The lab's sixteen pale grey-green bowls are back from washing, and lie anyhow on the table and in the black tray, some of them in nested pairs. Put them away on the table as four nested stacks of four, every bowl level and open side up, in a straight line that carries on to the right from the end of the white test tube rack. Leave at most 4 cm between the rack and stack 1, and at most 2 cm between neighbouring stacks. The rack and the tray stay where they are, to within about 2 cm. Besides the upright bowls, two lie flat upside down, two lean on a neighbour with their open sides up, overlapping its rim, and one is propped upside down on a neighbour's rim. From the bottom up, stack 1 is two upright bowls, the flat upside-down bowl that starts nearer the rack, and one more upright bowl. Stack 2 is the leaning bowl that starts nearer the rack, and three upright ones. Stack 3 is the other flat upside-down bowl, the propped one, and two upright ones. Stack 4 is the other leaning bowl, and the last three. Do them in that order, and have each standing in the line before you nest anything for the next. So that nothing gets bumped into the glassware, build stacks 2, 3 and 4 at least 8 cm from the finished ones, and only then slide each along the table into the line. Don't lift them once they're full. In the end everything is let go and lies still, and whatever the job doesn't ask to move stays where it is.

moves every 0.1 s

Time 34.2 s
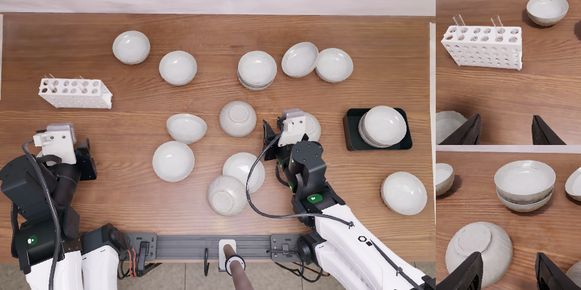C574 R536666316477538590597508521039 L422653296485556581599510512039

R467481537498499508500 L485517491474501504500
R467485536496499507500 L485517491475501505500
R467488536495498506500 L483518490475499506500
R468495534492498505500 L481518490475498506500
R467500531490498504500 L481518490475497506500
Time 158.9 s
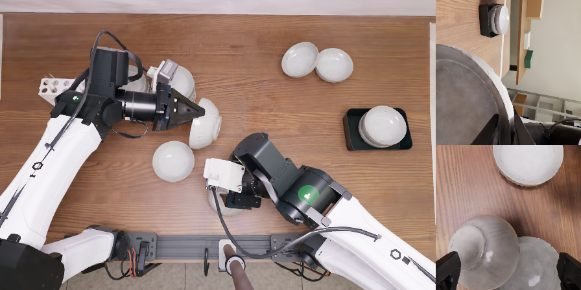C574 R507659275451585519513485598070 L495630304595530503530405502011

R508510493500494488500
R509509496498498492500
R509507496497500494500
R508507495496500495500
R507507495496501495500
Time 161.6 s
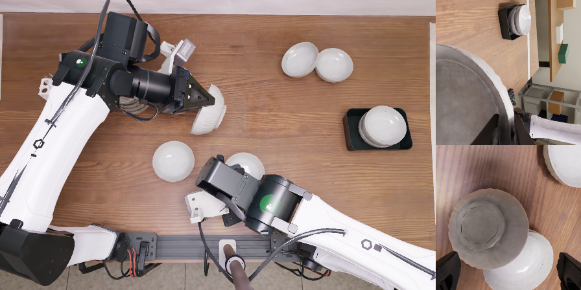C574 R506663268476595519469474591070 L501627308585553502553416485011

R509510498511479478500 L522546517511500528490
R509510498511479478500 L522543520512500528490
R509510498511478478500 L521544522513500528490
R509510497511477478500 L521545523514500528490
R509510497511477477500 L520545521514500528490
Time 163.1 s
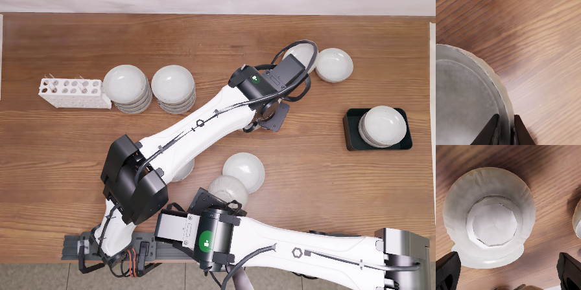C574 R503668263504593536412486545070 L535664315526594523587488452011

R502497501 L495494501
R504496502501498498500 L498497507504499501490
R505497502501498497500 L497502505503499503490
R506499501501498497500 L496503505503499503490
R507500501501498496500 L496503506503498503490
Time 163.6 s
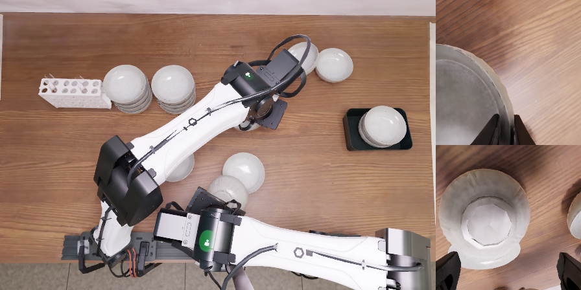C574 R501667263502593536413484546070 L534662314530593521587483453011

R507500501501498496500 L496503506503498503490
R507500501501498496500 L496503505503499503490
R507500501501498496500 L497502505503499503490
R507500501501499497500 L498502503
R505500501 L499502502
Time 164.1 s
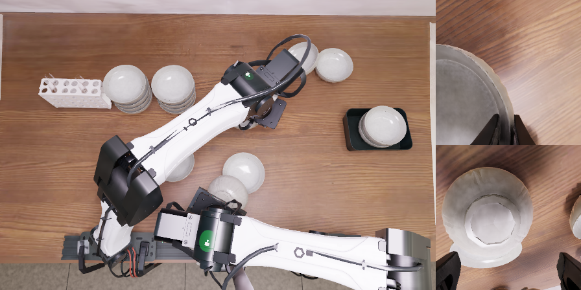C574 R502667263503593536412486545070 L533662315527593523587486454011

R504500501 L500502501
R503501501 L501502500
R502501501 L501502499
R502501501 L501502499
R501501501 L501502499
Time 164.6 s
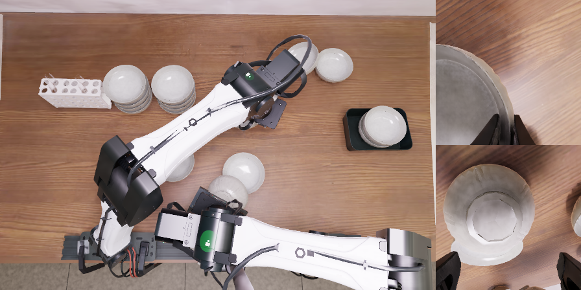C574 R503667263504593537412486545070 L533662316527593524588487454011

R501501501 L501502500
R501502500 L501502500
R501502500 L501502500
R501502500
hold
hold
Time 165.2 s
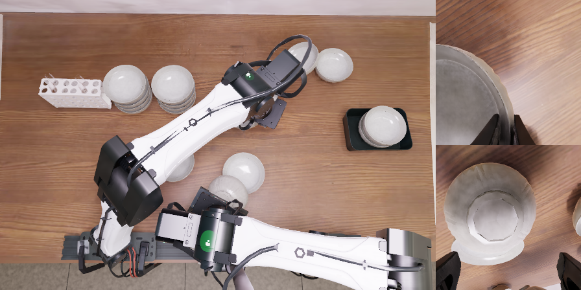C574 R503667263504593537411486544070 L533662316527593524588487454011

hold
hold
hold
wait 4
R500501499500505503500 L500505500502504502490
R500502499500510505500 L499510500504508505490
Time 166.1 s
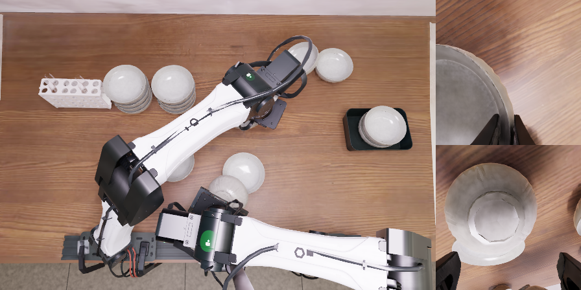C574 R504668263505593537412486546070 L533662316527593524587487452011

R501503499501516508500 L498518500507513509490
R500503499501521511500 L496526499509515514490
R500503499501524513500 L493532499511517516490
R499502499501525514500 L492533500511518517490
R499502498501526515500 L491531502512518517490
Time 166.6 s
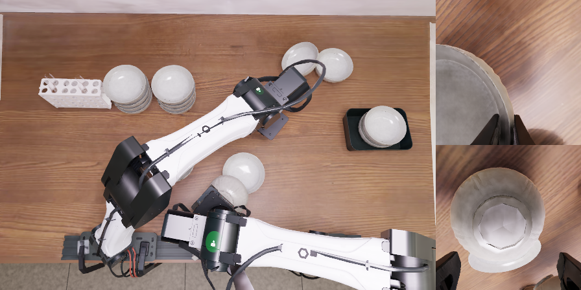C574 R505670263504593537427477565070 L534670314520594529576504435011

R498502498501525515500 L492527505513517516490
R497501498501520512500 L492521505510513513490
R496501498501517510500 L492519504509511512490
R497501498501516509500 L492516505508510510490
R498502498501514509500 L491517503508509510490
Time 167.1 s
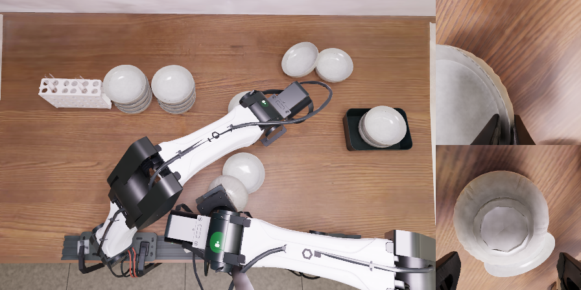C574 R506670263502593537447470579070 L533677315514592537562520425011

R499502497501512508500 L492516502507508510490
R500504497501515510500 L493512502505505507490
R502506496502519511500 L493508502503503505490
R503507496502522513500 L492507502502501504490
R500500500500500500500 L500500500500500500490
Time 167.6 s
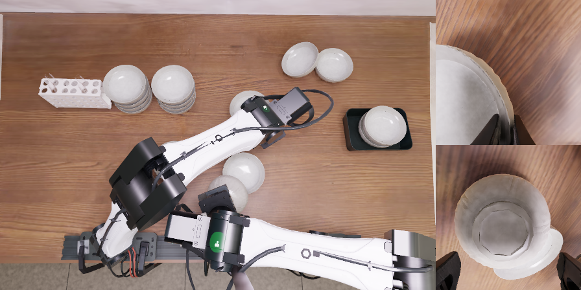C574 R506671263502593538461466586070 L533679315513591540556526422011

R500500500500500500500
R497494499
R497494499
R497494500
R496494500
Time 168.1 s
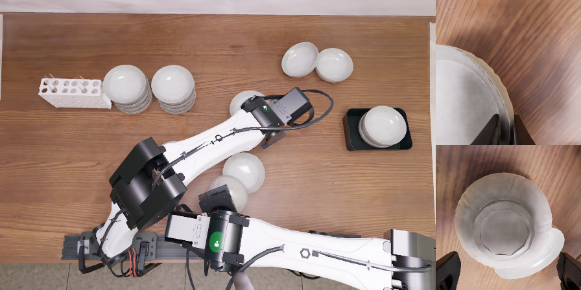C574 R506671263503593538461466586070 L533679315513591540556526422011

R496494500
R496494500
R496494500
R496495500
R496496500
R498498500
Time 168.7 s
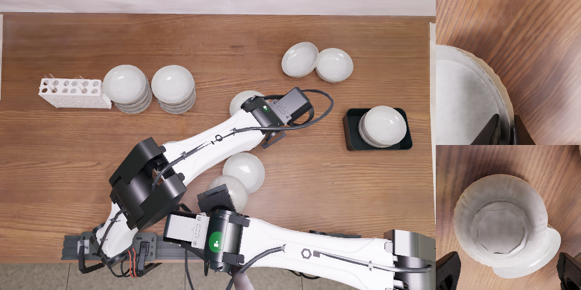C574 R505670263502593538461466586070 L533679315513591540557526422011

hold
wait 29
R502496499500505503500 L496504502501501502490
R503493497501510505500 L491507503502500505490
R503493497501509505500 L491507502502500505490
R505499497501513507500 L492507502502500504490
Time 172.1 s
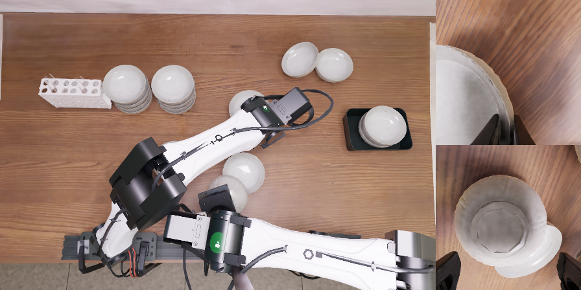C574 R505669263501593538468465588070 L533679316512591540557527422011

R505502497502515509500 L493507501501501504490
R506504497502515509500 L493508500501501504490
R506507497502514508500 L494507500501501503490
R507510496502512508500 L494507500501500503490
R508513496502512508500 L496505501
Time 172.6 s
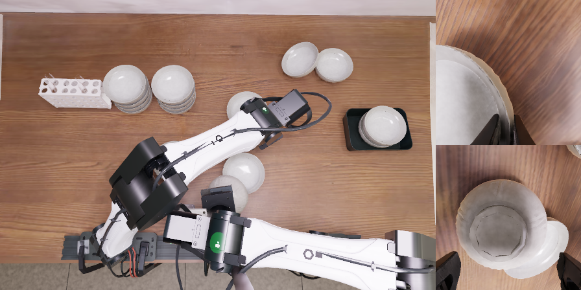C574 R505669263500592538484462591070 L531680315510591540556529422011

R508515496502512507500 L499501502
R500500500500500500500 L500500500
R500500500500500500500 L500500500
R499492500
R499493500
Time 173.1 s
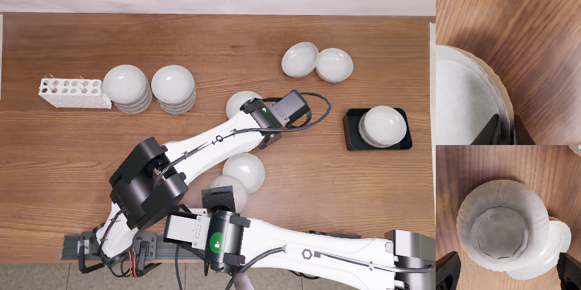C574 R505670263500592538486462591070 L531681316509591541555530422011

R499494500
R499496500
R500496500
R500496500
R500497500
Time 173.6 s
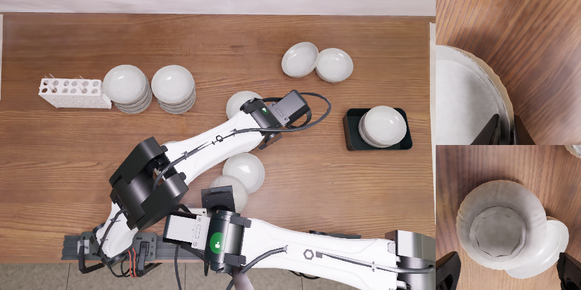C574 R505669263500592538486462591070 L531681316509591541555530422011

R500498500
R500498500
hold
R502496497501504503500
R504494495503508505500 L500499500499500499490
R506499494504513507500
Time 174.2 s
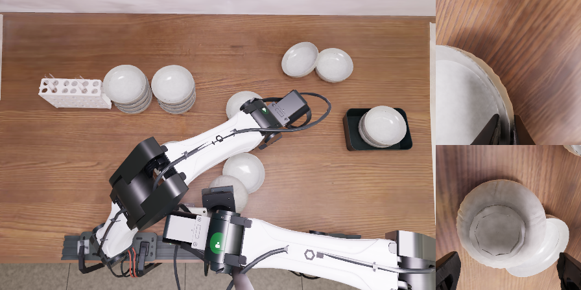C574 R505669263501592539490461592070 L531681316509591541555530422011

R507503494505514508500
R507505493506512508500
R507508492506510508500 L501499499
R500500500500500500500 L500500500500500500490
R500500500500500500500
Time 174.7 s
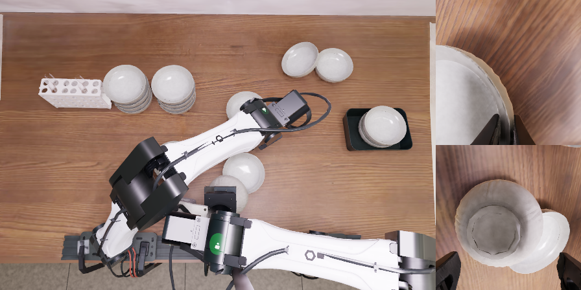C574 R505668263501591540501460591070 L531681316509591541555530422011

R501502501
R501502501
R500502501
R499502501
R498503501
R498503501
R498504501
R498504501
R497504501
R498504501
R498504501
R498504501
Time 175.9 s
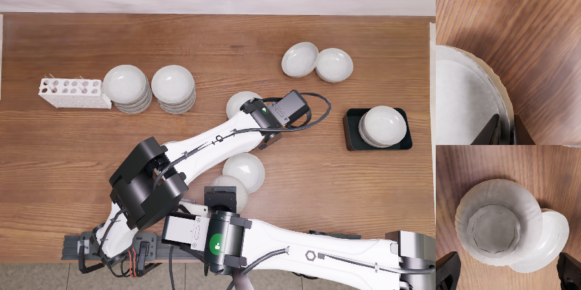C574 R505667263501591540500460591070 L531681316509591541555530422011

R498503501
R499502501
hold
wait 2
R501505499502504503500 L500500500
R502509496503506504500 L501500499
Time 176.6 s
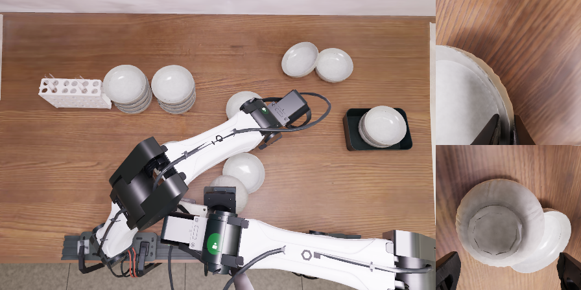C574 R504668263502591540503460591070 L531681316509591541556530422011

R503510496504506504500
R506513495504505503500
R509514493504503502500
R500500500500500500500 L500500500
R500500500
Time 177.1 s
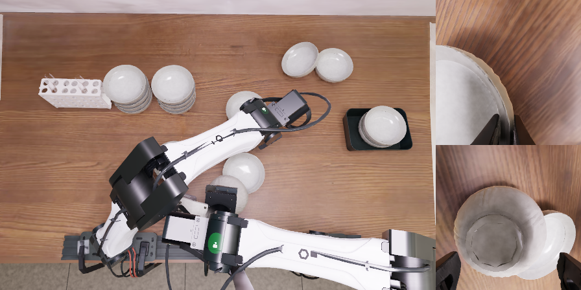C574 R503670264500591542512458590070 L531681316509591541556530422011

R498497500
hold
R504501498
R504501498
R504501498
R504501498
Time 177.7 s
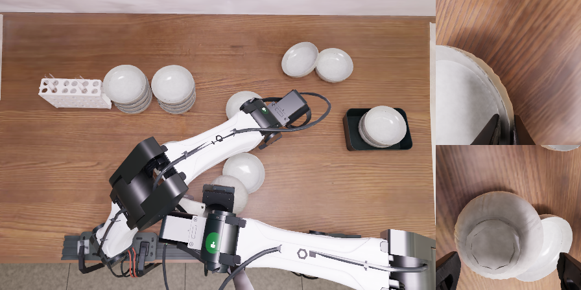C574 R502669264499591542511458590070 L531681316509591541556530422011

R503501499
R503501499
R503501499
R502500499
hold
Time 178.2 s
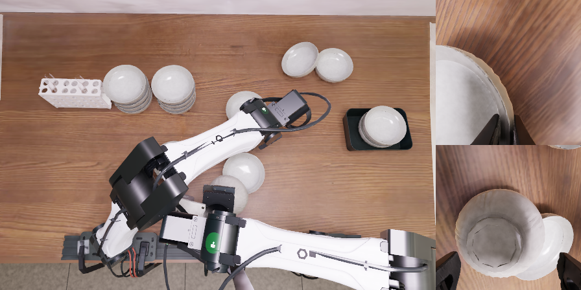C574 R503669264500591542510458590070 L531681316509591541556530422011

hold
hold
hold
R504498496502504503500
R508496492504507504500 L501500499
R512499489506511506500
